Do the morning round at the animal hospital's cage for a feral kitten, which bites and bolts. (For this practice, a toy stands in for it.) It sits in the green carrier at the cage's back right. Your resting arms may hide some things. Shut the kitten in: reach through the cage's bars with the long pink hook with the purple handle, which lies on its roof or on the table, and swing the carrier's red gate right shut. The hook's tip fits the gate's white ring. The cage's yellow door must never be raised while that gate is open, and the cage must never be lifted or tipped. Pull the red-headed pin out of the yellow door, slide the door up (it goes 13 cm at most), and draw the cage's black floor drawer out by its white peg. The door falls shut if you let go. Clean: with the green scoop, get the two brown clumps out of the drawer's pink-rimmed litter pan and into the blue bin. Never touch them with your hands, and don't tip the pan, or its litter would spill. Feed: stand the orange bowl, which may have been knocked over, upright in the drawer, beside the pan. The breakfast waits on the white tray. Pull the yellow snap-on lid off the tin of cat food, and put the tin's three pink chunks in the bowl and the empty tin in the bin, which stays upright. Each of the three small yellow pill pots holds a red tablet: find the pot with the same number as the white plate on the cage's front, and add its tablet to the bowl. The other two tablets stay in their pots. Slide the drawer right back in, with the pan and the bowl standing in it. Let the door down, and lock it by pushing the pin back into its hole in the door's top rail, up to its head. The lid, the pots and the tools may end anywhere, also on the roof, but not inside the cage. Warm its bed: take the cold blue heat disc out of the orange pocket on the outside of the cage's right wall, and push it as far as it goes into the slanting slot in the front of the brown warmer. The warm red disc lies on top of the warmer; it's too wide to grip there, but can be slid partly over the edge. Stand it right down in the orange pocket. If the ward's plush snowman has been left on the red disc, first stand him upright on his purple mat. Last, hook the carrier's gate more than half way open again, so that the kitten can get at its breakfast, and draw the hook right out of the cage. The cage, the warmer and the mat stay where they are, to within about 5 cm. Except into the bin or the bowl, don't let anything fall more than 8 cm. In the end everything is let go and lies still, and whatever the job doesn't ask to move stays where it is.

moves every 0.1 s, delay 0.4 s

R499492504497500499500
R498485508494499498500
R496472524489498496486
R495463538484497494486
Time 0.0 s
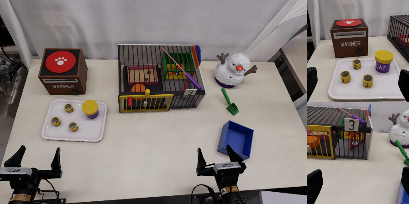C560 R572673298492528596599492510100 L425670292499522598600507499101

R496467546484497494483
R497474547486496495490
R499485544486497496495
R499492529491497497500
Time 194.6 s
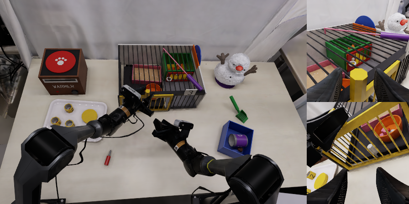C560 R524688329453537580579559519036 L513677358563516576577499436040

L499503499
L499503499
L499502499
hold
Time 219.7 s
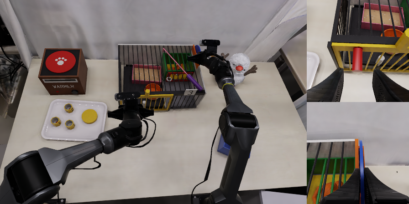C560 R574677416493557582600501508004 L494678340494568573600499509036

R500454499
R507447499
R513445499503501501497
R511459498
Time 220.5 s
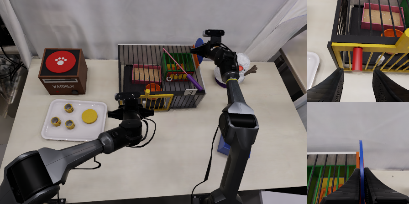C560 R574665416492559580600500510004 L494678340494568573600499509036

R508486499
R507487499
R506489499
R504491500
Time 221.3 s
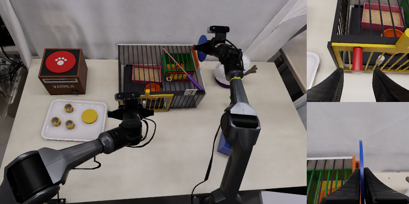C560 R577660416493558581600501508004 L494678340494568573600499509036

R496502500
R498502500
R498502500
R498501500
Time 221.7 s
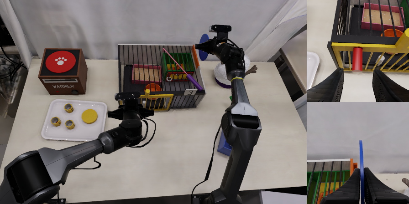C560 R577659416494558582600501507004 L494678340494568573600499509036

R498501500
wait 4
R506495496500502502497
R510489492500504504497
R501479486499506510497
R490472481499507516497
R488476482498506516497
R477484484497503516497
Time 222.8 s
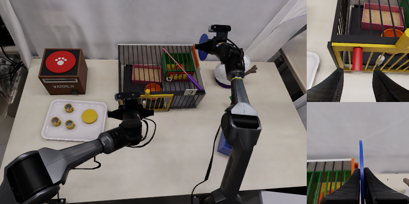C560 R577659416493558581600501508004 L494678340494568573600499509036

R466493485495501516497
R458498485494499517497
R454501485493498517497 L499497499501502502500
R454501485493498517497 L498494498502503503500
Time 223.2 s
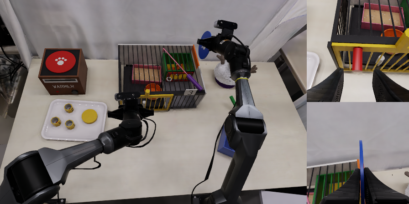C560 R576650411492557581599513501004 L494678340494568573600499509036

R455502485492497516497 L497492497503504504500
R467502489494498512497 L498493499502503504500
R467504488494498511497 L496490499503505507500
R464504487494498511497 L493486498503508510500
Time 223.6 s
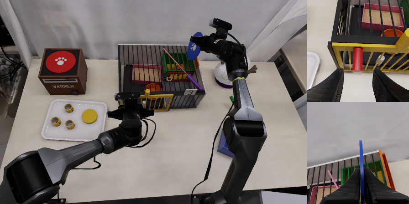C560 R563648406482560578596528501004 L494677340494568573600499509036

R459505485492497513497 L492483498504510512500
R466504488494498511497 L493487499503507510500
R466504487493497511497 L493489499503507510500
R465505486493497511497 L492489499503508511500
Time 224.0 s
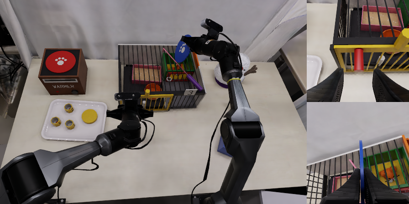C560 R551649401472563573592540501004 L493675339495566575600503504036

R460506483491497512497 L491487499504509513500
R468505486493498509497 L493489499503507511500
R466505485492497509497 L493490500504507511500
R465505483492497510497 L493490500504507512500
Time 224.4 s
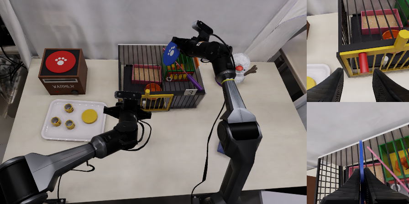C560 R540650397464564568587549501004 L491671338495564577599513496036

R460506480490497511497 L492489500504508514500
R469505484492498509497 L493491500503506511500
R468506483492498509497 L492491501503506511500
R466506481491497509497 L491491502503507512500
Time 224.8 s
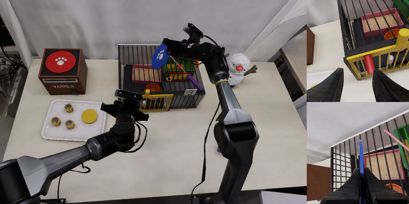C560 R529651392456565561583556500004 L489667338495561579596524488036

R462507478489497510497 L489490503504507514500
R470505483491498508497 L491492503503505511500
R468507481490498508497 L491493503503505511500
R467508479489498509497 L490493503503506512500
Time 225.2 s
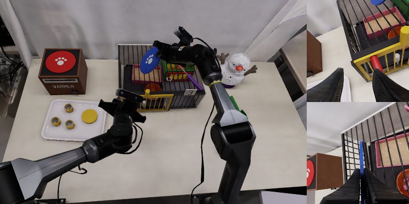C560 R519653387449566555578562498004 L488665337494559581592534482036

R463510476487498510497 L488492504504506514500
R470508480490498508497 L490493504503505512500
R470509479489499508497 L488493505503504512495
R471509479488499508497 L487493505503504512495
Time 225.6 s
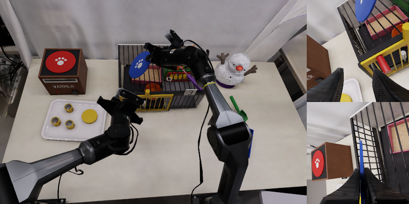C560 R509654381443566548574568494004 L486662337494556583586545476036

R472508479488500508497 L487493506503504512500
R474507481489500507497 L488494505503503511500
R481507486491500505497 L490495505502502508500
R485507489491501505497 L489496505502502508500
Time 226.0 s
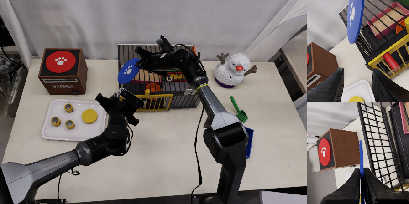C560 R498656374436566539568572488004 L484660338493553585577557471033

R487509491491502505497 L488496505502501508500
R488510492491503505497 L489496505502502508500
R488511492492503504497 L490496505502501507500
R489510494492503504497 L490496505502501507500
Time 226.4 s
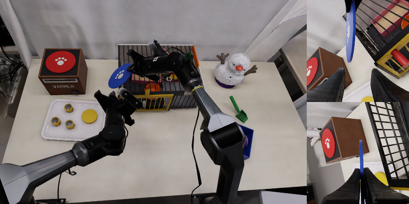C560 R491657368433566533564575481004 L481659338492551586569565468031

R490508496493503504497 L491496504501501506500
R491507496493503504497 L491496504501501506500
R491508497494503504497 L491496504501501506500
R493508498495502503497 L493498504501500505500
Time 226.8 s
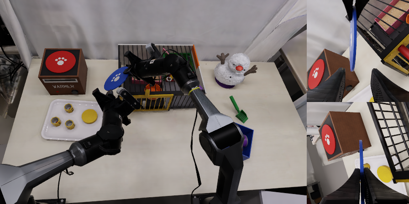C560 R488658365431566530561575475004 L479658339491549587563570467031

R495508499496502502497 L495499503501500503500
R497507500497501502497 L495499503
R498506501497501501497 L496499502
R499506501 L496499502
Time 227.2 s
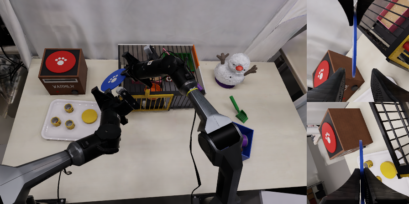C560 R486659364430565529558575470004 L477657340490548587559573466031

R499506501 L497499502
R499504501 L498499502
R499502501 L498500501
hold
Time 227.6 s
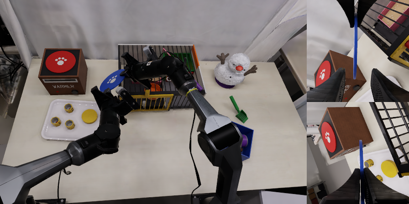C560 R485659363430565528558576469004 L477657340489548587558574466031

hold
R500498500
R500498500
hold
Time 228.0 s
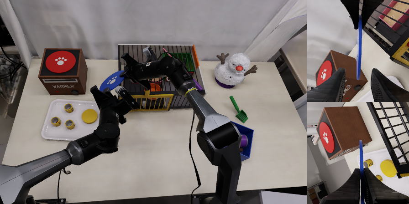C560 R485661364430566527557575467004 L476657340489547587557575467031

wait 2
L499504508
L499507514501499500500
L500510518
L503512517
L505509514
L506506512
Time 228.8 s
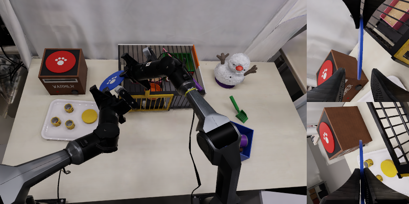C560 R485661364430566527557575467004 L475657341488547588557575468031

L506505511501501499500
L506505510
L505505508
L505505507
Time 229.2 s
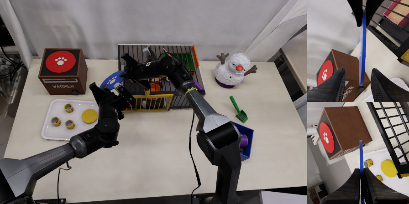C560 R485661364430566527557575467004 L474660346486546588557576469031

L505504507
L505504507
L506503506
L506503504
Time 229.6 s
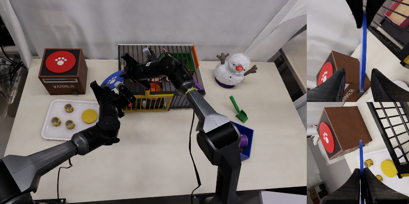C560 R485661364430566527557575467004 L473661348486545588556577469031

L506502503
L506502502500500499469
L505502502500500499469
L505502502500500499483
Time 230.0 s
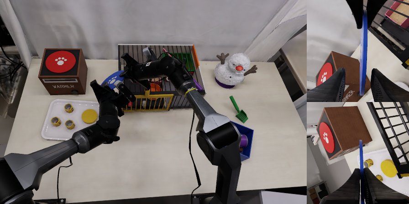C560 R485661364430566527557575467004 L473662350486545588556577469031

L503500502
L502500501
R500501498
R499501498
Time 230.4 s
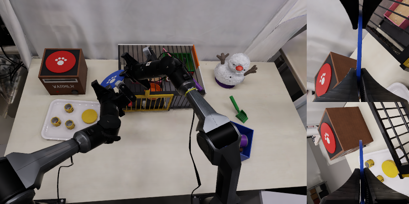C560 R485660364429565528557576467004 L474662350487546588556577469004

R499501498
R499501498
R499501498
R499501498
R499500498
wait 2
R499500499500500500523
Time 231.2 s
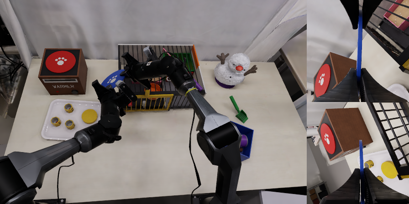C560 R485660364430565528557575467004 L475663350487546588557576469004

R499500499500500500523
R499500500501500500516
R502501505
R504501506
R503501505
R502501504
R510494500
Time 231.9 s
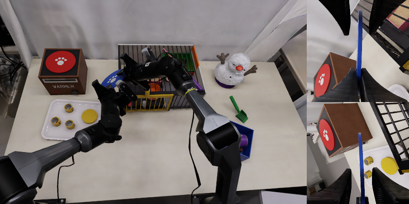C560 R484660362429566526557575467026 L475663350486545588557576469004

R519486496500501500500
R525480493
R528477491
R519485492
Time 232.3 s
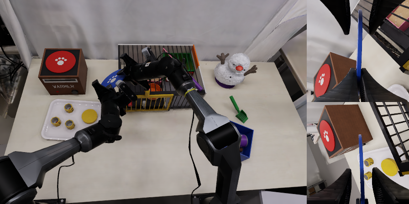C560 R484660363429566527557575468026 L475662350486545588557576470004

R510494495
R503500497
R502503497
R502503498
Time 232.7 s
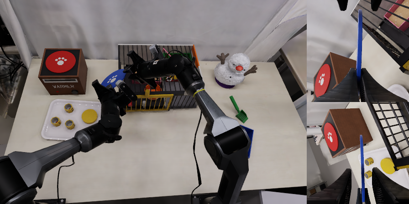C560 R491654361430565529557576468026 L475662350486545588557576469004

R502502498
R502501499
hold
hold
